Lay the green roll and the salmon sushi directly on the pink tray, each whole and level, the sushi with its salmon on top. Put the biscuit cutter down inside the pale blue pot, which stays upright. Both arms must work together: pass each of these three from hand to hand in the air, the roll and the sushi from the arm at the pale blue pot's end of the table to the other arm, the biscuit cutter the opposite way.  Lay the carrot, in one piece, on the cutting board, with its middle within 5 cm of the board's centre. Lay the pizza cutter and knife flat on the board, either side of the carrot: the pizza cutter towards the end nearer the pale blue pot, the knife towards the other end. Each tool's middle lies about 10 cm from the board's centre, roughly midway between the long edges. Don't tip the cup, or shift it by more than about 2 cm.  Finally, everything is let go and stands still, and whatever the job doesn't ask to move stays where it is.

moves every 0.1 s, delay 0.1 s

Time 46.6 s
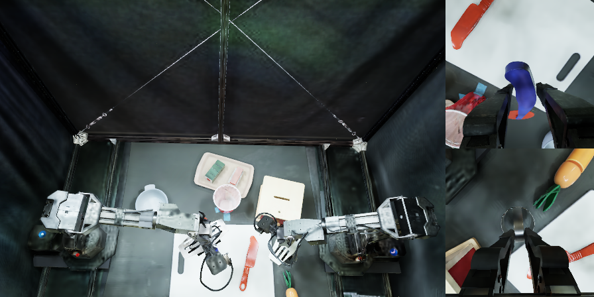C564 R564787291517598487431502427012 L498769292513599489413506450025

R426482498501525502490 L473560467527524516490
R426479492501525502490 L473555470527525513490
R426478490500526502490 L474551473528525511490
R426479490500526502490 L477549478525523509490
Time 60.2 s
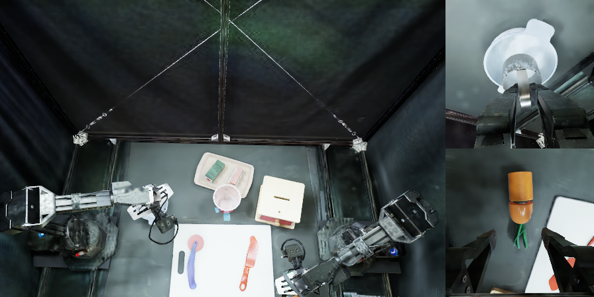C564 R571794264502600499402502481061 L447781332486598513421497439009

R503516470 L500530503500498500500
R501521476 L500522503
R500518484 L499511503
R499513489 L498505503
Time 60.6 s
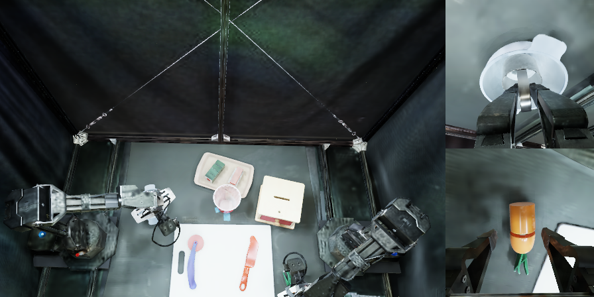C564 R573801256502600499402501480061 L447791332486598513421497439009

R500507494 L498501503
R501502496 L497501503
R502500497500498500494 L498500502
R501500498500499500494 L498500503
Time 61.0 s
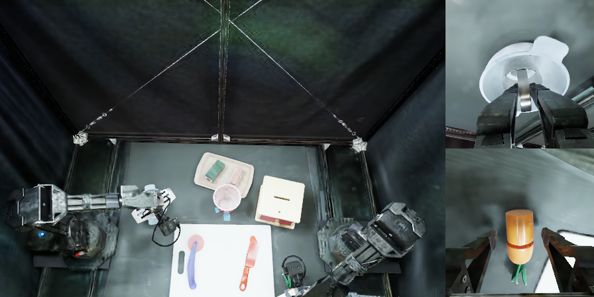C564 R573803254501600499402501480061 L447791333486598513421497439009

R501499497500499500488 L498501502
R501499498500499500488
R500499497500499501488
R500499498500499501488
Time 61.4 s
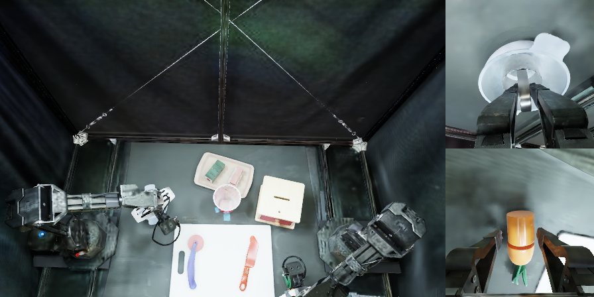C564 R573804254501600499402501479046 L447791333486598513422497438009

R500499498500499501488
R499499499500500500488
R499499500500500500488
R499499500500500500488
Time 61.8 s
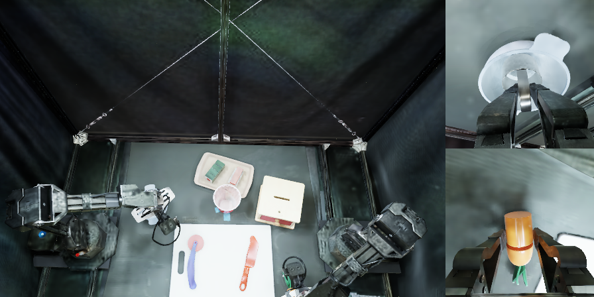C564 R573804253501600499402501478036 L447791333486598513422497438009

R499499499500500500494
R499499499500500500494
R498499500499500500494
R499500500500500500504
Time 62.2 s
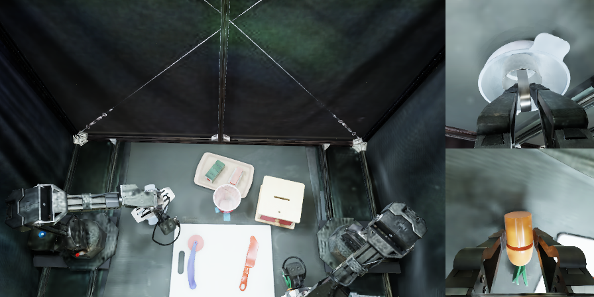C564 R573803253501600499402501478036 L447791333486598513422497438009

hold
hold
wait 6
R495484500 L501499500500500499527
R491469500500501500500 L500500500500500500527
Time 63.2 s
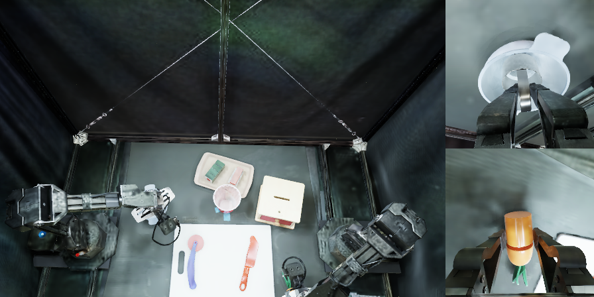C564 R573803253501600499402501478036 L447791333486598513422497438013

R468468501499504501500 L501483497500500500519
R449475503499505501500 L502467494
R436485509499507500500 L494454490
R433491514500507500500 L485450486
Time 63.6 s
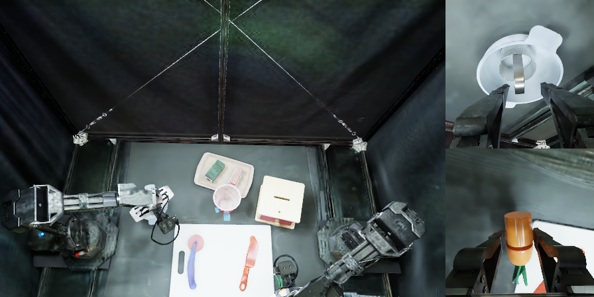C564 R564794253500600499402500481036 L446788333485598512423496436035

R434495520500507500500 L471453484
R435497524500506500500 L462457483
R437498531500506500500 L473474488
R439499536499506501500 L487490493
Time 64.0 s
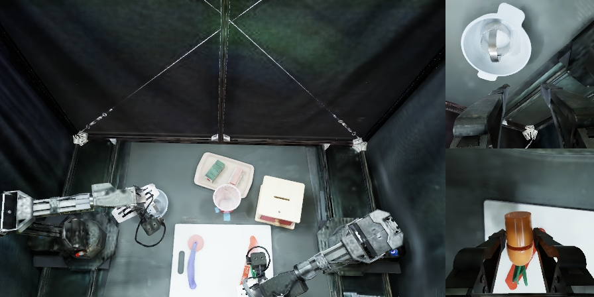C564 R538793261501600500400501491036 L436770328486598513423498436035

R442500541499506501500 L498499497
R445500543499506501500 L500500497
R458509536500505501500 L501500497
R470517528500503501500 L501500497
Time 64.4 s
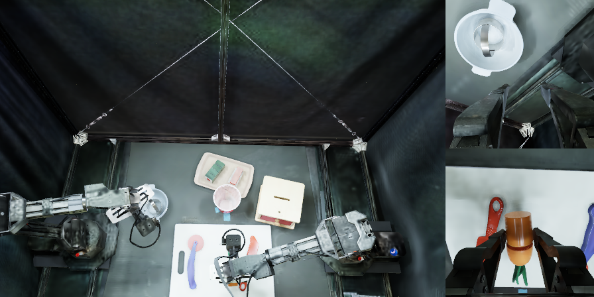C564 R518795275502600500400502498036 L434769327487598513423498436035

R484518513
R492513504
R496505499
R498499499
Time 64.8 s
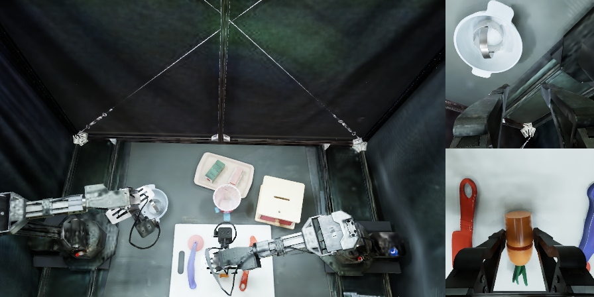C564 R513801281502600500400502501036 L434769327486598513422497437035

R499497499
R499496499
R500496498
R499495499
R500495499
R500496499
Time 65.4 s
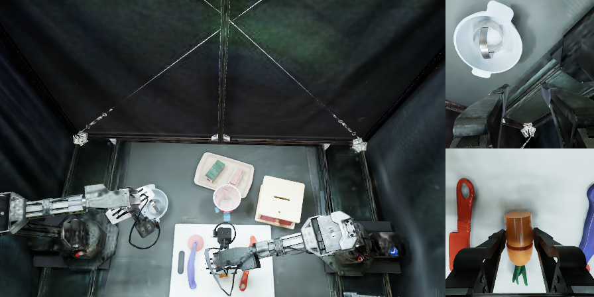C564 R512802281502600500400502500036 L434769327486598513422497437035

R500497499
R500497500
R500497500
R501498500
hold
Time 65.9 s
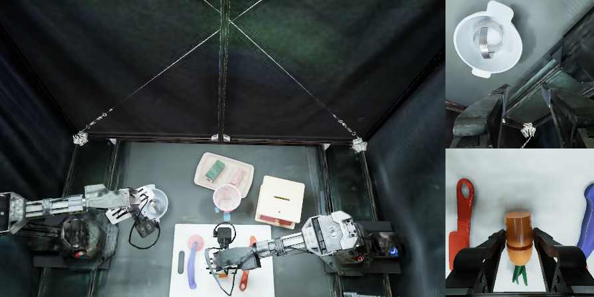C564 R512802281501600500400501500036 L434769327486598513422497437035

hold
hold
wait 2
R500500500500500500522
R500500500500500500522
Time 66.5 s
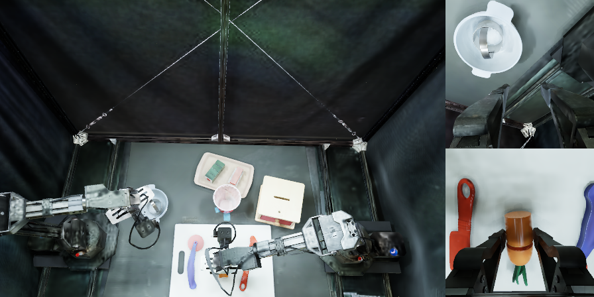C564 R512801281501600500400501500039 L434769327486598513422497437035

R500500500500500500515
hold
hold
hold
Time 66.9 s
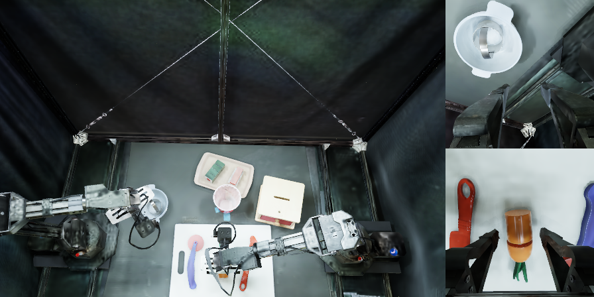C564 R512801281501600500400501500057 L434769327486598513422497437035

hold
R501483500
R503466500
R517456503
R528454505
R544464507
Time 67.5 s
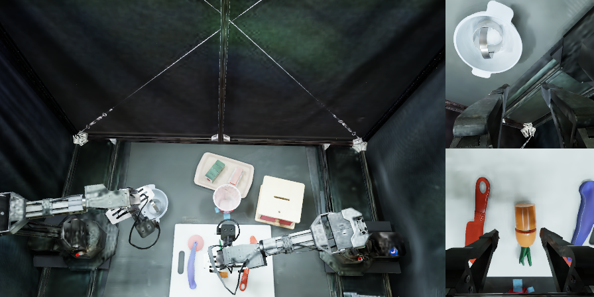C564 R515793281501600500400501500057 L434769327486598513422497437035

R555473509
R561482511
R563487511
R564495511
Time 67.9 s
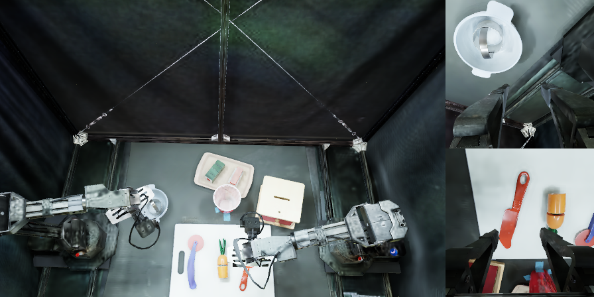C564 R535780285499600500400499500057 L434769327486598513422497437035

R565499511
R542503507
R519505504
R504507501
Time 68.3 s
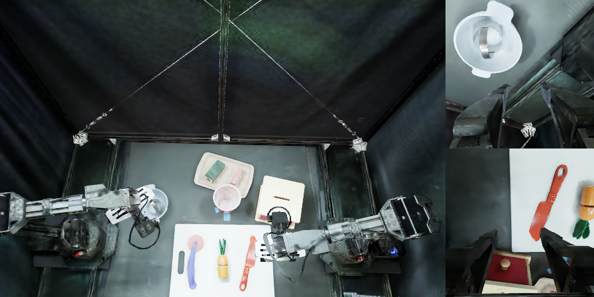C564 R553777288498600499400498499057 L434769327486598513422497437035

R501507501
R500506500
R500506501
R500505500
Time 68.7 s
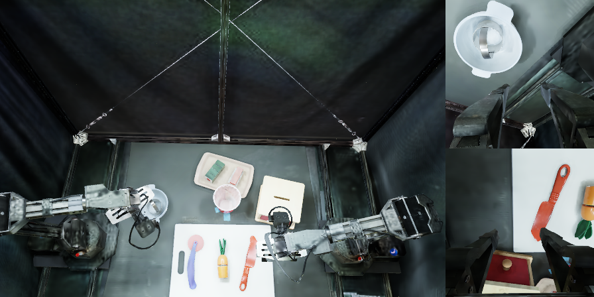C564 R554778288499600499400499499057 L434769327486598513422497437035

R500504501
R500502501
hold
hold
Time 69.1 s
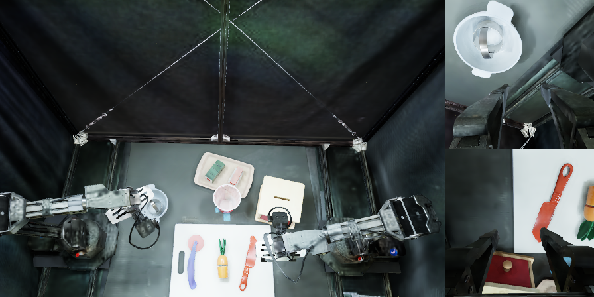C564 R554779288500600500400500500057 L434769327486598513422497437035

hold
hold
hold
hold
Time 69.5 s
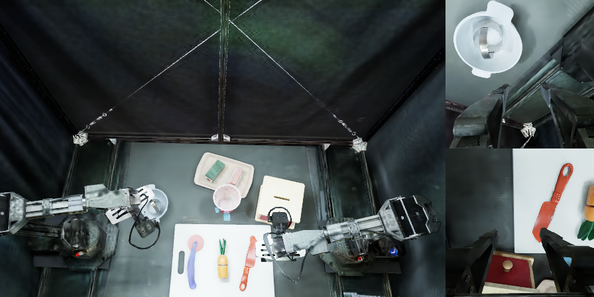C564 R554779288501600500400501500057 L434769327486598513422497437035

hold
hold
hold
hold
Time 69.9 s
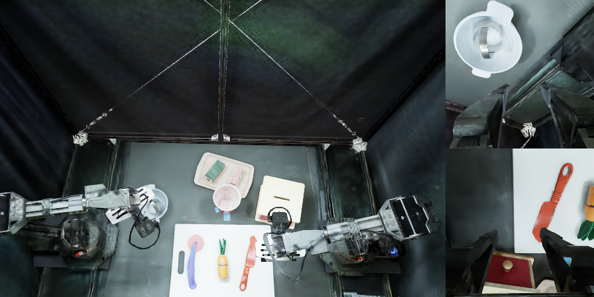C564 R554779288501600500400501500057 L434769327486598513422497437035

hold
hold
hold
hold
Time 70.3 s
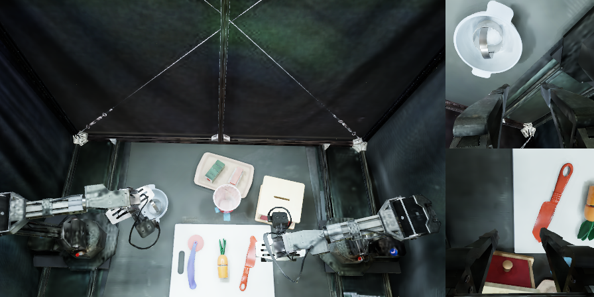C564 R554779288501600500400501500057 L434769327486598513422497437035

done
